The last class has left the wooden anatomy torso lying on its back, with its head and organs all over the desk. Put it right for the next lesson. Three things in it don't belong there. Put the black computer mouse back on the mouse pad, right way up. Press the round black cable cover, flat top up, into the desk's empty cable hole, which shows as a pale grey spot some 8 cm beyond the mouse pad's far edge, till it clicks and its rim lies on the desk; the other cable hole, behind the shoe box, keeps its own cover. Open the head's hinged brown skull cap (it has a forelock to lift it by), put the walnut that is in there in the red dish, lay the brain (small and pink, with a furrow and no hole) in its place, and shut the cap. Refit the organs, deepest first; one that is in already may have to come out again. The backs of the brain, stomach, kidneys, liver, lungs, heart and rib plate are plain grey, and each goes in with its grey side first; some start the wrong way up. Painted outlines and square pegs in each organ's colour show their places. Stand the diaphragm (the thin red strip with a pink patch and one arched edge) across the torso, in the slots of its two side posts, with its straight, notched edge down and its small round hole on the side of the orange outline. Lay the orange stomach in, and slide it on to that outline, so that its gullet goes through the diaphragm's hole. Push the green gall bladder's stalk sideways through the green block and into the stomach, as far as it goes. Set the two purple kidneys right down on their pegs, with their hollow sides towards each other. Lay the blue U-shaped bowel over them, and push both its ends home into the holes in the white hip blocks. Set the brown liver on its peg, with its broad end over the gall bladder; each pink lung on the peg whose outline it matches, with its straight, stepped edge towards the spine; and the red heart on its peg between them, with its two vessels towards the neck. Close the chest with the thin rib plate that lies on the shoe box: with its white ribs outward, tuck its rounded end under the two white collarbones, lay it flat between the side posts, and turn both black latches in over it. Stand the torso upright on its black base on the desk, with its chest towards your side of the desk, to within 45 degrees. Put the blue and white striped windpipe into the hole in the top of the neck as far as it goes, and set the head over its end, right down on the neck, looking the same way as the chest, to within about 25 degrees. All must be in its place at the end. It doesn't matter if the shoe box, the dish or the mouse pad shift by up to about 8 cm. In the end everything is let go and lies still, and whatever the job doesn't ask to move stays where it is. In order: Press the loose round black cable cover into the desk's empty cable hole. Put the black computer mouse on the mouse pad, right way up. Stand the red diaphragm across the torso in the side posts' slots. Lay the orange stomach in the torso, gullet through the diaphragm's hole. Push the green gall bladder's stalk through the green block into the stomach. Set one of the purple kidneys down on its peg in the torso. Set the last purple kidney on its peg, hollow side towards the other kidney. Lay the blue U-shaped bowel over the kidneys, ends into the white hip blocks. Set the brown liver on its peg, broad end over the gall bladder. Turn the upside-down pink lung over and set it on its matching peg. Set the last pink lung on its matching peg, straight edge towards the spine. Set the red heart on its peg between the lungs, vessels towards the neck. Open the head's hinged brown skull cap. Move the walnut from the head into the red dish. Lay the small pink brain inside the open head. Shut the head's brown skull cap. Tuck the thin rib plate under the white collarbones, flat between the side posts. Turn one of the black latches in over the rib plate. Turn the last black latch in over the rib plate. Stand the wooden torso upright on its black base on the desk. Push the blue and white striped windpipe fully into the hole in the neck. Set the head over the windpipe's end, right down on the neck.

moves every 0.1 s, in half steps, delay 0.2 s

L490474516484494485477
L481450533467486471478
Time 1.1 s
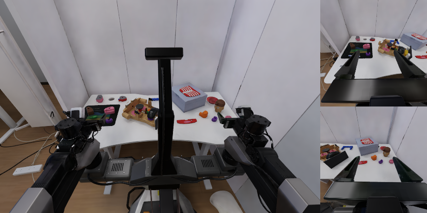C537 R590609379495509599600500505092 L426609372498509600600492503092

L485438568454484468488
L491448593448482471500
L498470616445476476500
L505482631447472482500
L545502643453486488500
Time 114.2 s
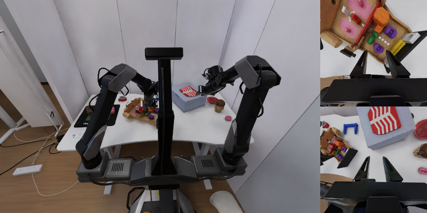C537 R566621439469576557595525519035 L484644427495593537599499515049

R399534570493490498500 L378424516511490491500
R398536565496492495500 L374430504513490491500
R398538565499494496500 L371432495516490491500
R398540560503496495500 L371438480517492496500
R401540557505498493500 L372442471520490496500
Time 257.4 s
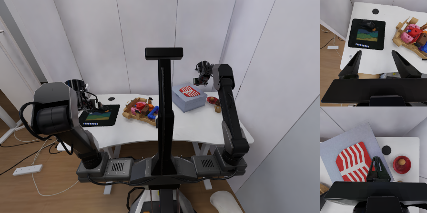C537 R579633492496577564600501505000 L410616398486566574598500519081

R502506499
hold
hold
hold
hold
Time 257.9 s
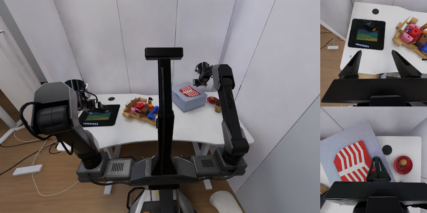C537 R579635492496577564600501505000 L410616398486566574598500519081

hold
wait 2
R500506500
R502512499500502497500
R502514499
R500514500
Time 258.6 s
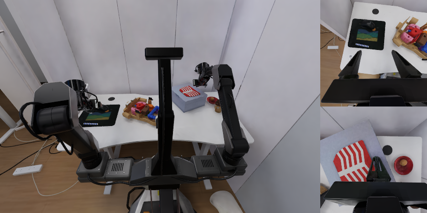C537 R579636492496577564600501506000 L410616398486566574598500519081

R500512500
R499512498
R499514498
R500514500
R500512500
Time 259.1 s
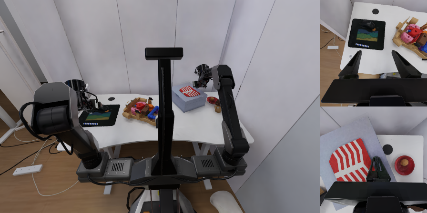C537 R579639492496577564600500505000 L410616398486566574598500519081

R499516498
R499518498
R499518498
R499512498
R500504500
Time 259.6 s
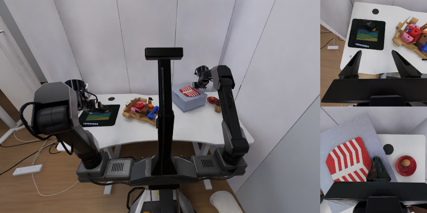C537 R579642492496577564600500505000 L410616398486566574598500519081

R500504500
R500504500
R499506498
R500506500
R499504498
R499504498
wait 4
R492500494
R484496490
R474496485
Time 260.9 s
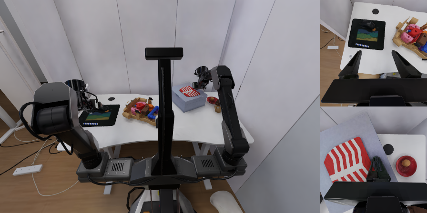C537 R579642492497576565600500505000 L410616398486566574598500519081

R470496484
R469496482
R467496484
R466496482
R467496484
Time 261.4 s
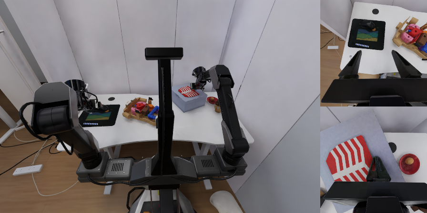C537 R574642490498576564600499505000 L410616398486566574598500519081

R469498482
R469498482
R469496482
R466496482
R467496484
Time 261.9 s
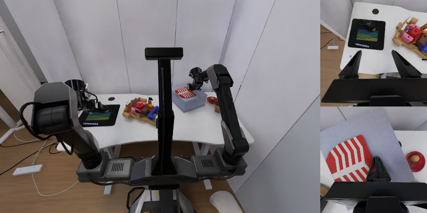C537 R568642486498576565600499505000 L410616398486566574598500519081

R469496482
R480496489
R489496494
R499484498
R503474500
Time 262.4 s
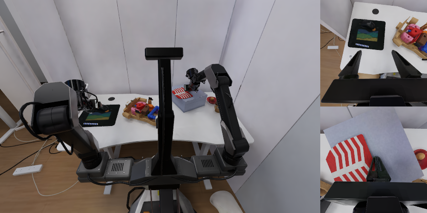C537 R562642483498576564600499505000 L410616398486566574598500519081

R503462503
R501454504
R501450507505500503500
R501448507505500503500
R502460506
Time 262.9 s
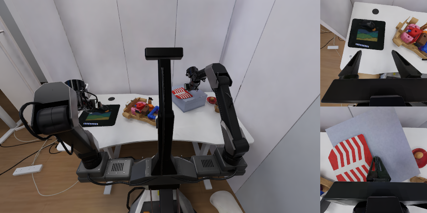C537 R562639482498578562600499506000 L410616398486566574598500519081

R501472504
R501482504
R501484504
R501482504
R503482503
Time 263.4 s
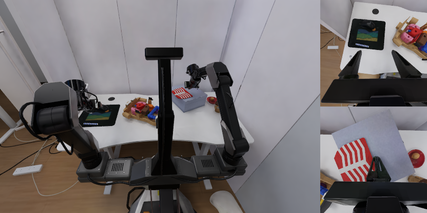C537 R562635483497578563600499506000 L410616398486566574598500519081

R503486503
R501490502
R501496502
hold
hold
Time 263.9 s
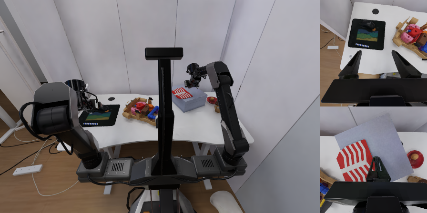C537 R562634483496577564600500506000 L410616398486566574598500519081

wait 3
R519482486503502500500 L503492534502516517460
R539462472 L507484569503530531460
R560442450504504502500 L524482598504540539464
R569434440506504500500 L535486607504542541484
R572440424506506500500 L557490612504544541494
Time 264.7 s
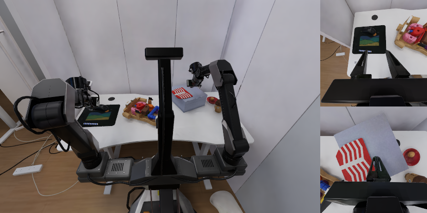C537 R566629479497576565600501504000 L410612405484561578598516508043

R568446417506506500500 L567494611507542542500
R563456405506504498500 L583498608507542539500
R559460401506504498500 L591504601507538539500
R554470395504504499500 L601508592507536536500
R550476393506506500500 L609512586509534535500
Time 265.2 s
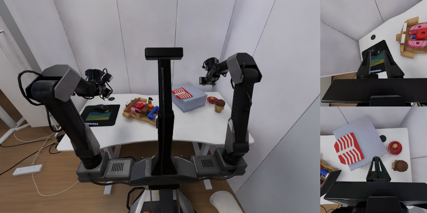C537 R583615461499573569600501500000 L422607431489549587582553480032

R543486388507506499500 L615516575510532533500
R539494384506504498500 L623520568511530531500
R532506385506504498500 L628524556509528529500
R529512384506506498500 L631526547509528529500
R520520398506504498500 L635528536511526528500
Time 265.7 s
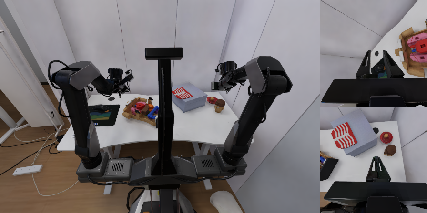C537 R594611434502569573600502496000 L446606450498536593555578471032

R513520414506504498500 L635530531512524526500
R509520434 L639536520511524525500
R507520447502502499500 L640540511511522525500
R506514461 L639544498513520524500
R501514467 L639546493511518522500
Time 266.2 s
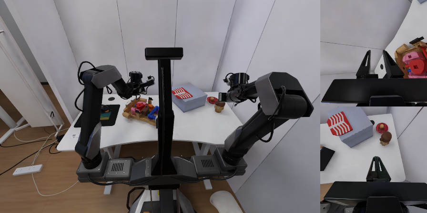C537 R597614413505565575600501492000 L475610458508525597529592474032

R501510483 L637554484510518521500
R501506492 L635554478510518521500
L630562472510516521500
L628564468511516519500
L623572467510514518500
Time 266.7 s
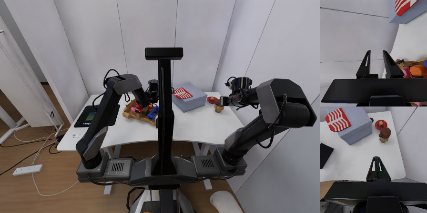C537 R598616409506565576600501491000 L505617457516515598508598483032

L616578468510514518500
L594576480507512515500
L573574489505508512500
L546562505502504509500
L532552512500504506500
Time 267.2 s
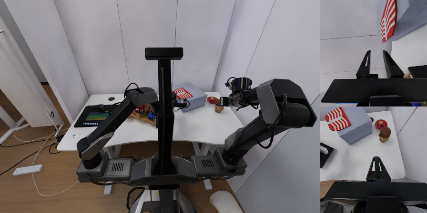C537 R598617408506565576600501492000 L530630452524508597494600493032

L516540515
L507530518
L501520520
L500514518
L502512514
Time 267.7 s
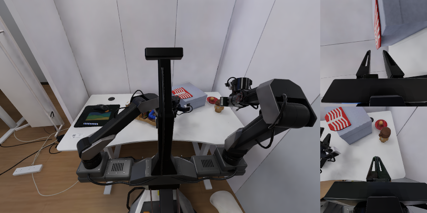C537 R598617408506565576600501492000 L536638455526508596491599494032

L502510511
L501506507
L500504503
hold
hold
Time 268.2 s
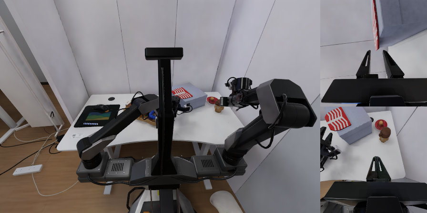C537 R598617408506565576600501492000 L536640457526508596491599494032

hold
L508502506501492502500
L516504510500484500500
L519506515502490499500
L522510516
L513512521
L507510526
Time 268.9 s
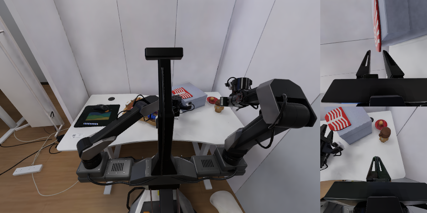C537 R598617408506565576600501492000 L538640460519507598491599495032

L501494520498500501490
L499480508498498501490
L501482502499500498472
L503482500502500496477
L502490499503500497491
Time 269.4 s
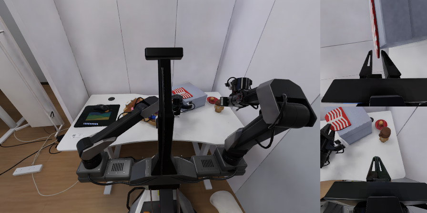C537 R598617408506565576600501492000 L539641464519509598489599493016

hold
L502502496
hold
hold
hold
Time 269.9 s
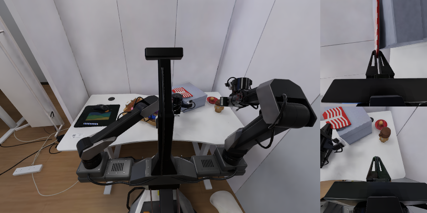C537 R598617408506565576600501492000 L539638464519507598490599494005

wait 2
R500500500502500499528 L502476499
R500500500502500499528 L502452499
R474490525493492514520 L482430510499504496496
R450480552488482526500 L466416522499508490496
R429472577482476537500 L433408532499510487496
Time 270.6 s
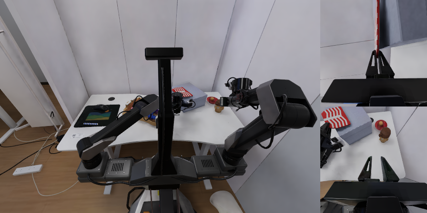C537 R597616408504565576600502493025 L539636464520509598489599493005

R418472582477474541500 L404402539500508484496
R408470583474472544500 L385402529498508483496
R402472580471474543500 L380400517498510483496
R398476575470476545500 L378406497497510484496
R393480569468476546500 L376410486497510481496
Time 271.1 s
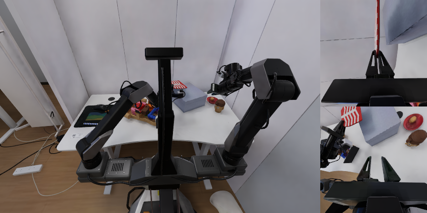C537 R578609425465572560593536511027 L524621468533511594497599489005

R392484559464476544500 L379420470497510481496
R390486553463476543500 L378428460497510484496
R389490546462478541500 L385438444495510486496
R388494539459480541500 L387442434494508484496
R387498529458480540500 L398448422494508484496
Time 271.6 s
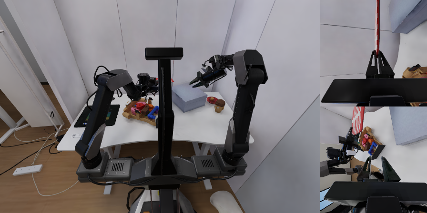C537 R551604439427562528567574510027 L498608461546514588507598481005

R386502522456478538500 L402454415495508486496
R386504509454478535500 L413464406495510486496
R388508502452478534500 L417472402495508486496
R393506493458478528500 L432478410497506487496
R399506490463478524500 L445482421496504490496
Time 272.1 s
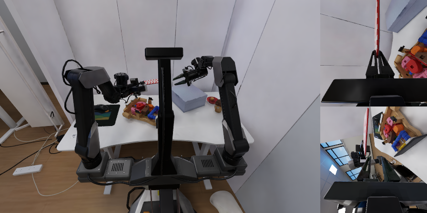C537 R524602444407536493536592485027 L477603440557515581516594471005

R419502489475482520500 L459486438498504491496
R435500490485488513500 L469488450499502493496
R455496494492492507500 L478492463500502494496
R468488494500496506500 L484494469499502496496
R475494495 L488494484
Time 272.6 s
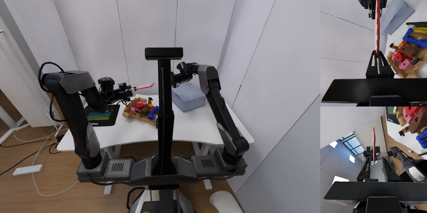C537 R504602442405514473523591465027 L468602423562515577521592465005

R479504491 L495494494
R483502493 L497494500
R486502493 L497496500
R492502497 L498496501
R495502497 L498496501
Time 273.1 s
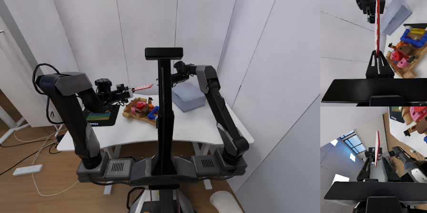C537 R499601441405512472522591465027 L466601420563515576521591465005

hold
hold
hold
hold
hold
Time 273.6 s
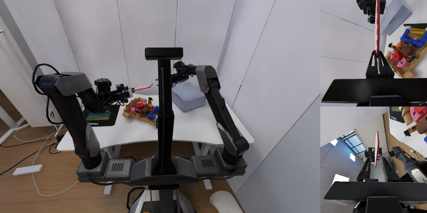C537 R498601441405512472522591465027 L466601420563515576522591465005

hold
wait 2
R482506497
R464514492497500500500
R457514484
R459512483
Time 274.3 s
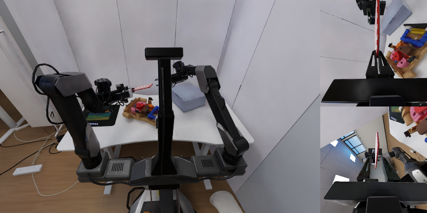C537 R496602441405512472522591464027 L466601420563515576522591465005

R470506489
R475504490
R482504494
R485504495
R489502496
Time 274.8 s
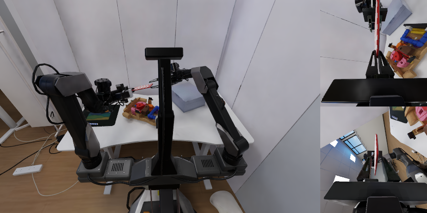C537 R488604438405512472522591464027 L466601420563515576522591465005

R490504498
R494504500
hold
R500504500499500498473
R500504500499500498472
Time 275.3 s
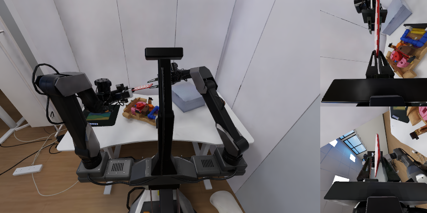C537 R486603437405512471522591464027 L466601420563515576522591465005

R500502500500500500486
hold
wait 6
L502500499500500500514
L502500499500500500514
L500500500500500500510
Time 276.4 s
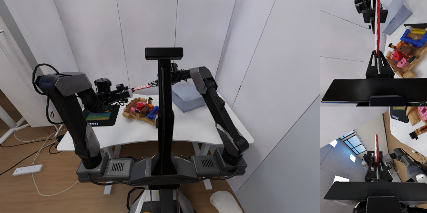C537 R486604437405512471522591464005 L466601420563514576522591465006

hold
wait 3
L486500483
L471498464
L459494456
L456488456
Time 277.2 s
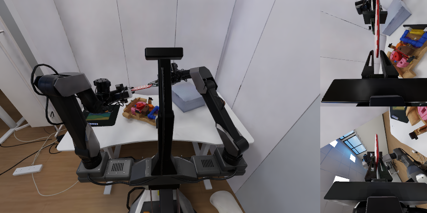C537 R486604437405512471522591464005 L465601418564514576522591464017

L469490474
L484492490
L494498500
hold
hold
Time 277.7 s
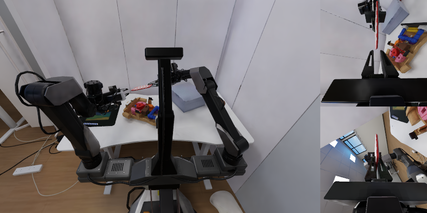C537 R486604437405512471522591464005 L459599412563513576522591465017

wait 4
R489524515509510495496 L499502498500500500540
R478548527519520491496 L500500500500500500540
R472574535525530486496 L500500500500500500540
R468588539528534484496 L500498500500500500539
R475588538529536485496 L500508518484500488526
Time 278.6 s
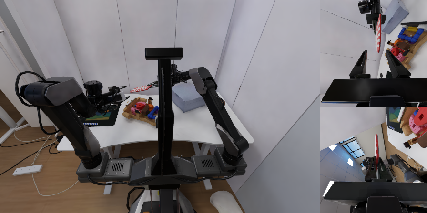C537 R483610442403518484523593470005 L459599412563514576522591465057

R482586537529538485496 L500520537466498476510
R491578523522530489496 L495530555455496470500
R496566511515520493496 L493536556451496468500
R501552504507510496496 L489538557451492468500
R501540502 L488540556451492468500
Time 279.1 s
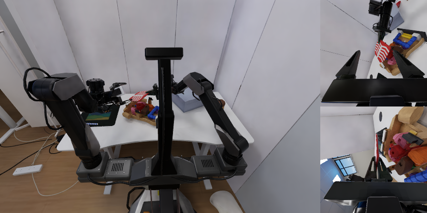C537 R479628452406529519527595484005 L459602416565519573534579449089

R500528500 L485540553451492468500
R499522498 L482542553450490467500
R500516500 L480542550450490467500
R500514500 L478544548451490468500
R500510500 L477546547451488468500
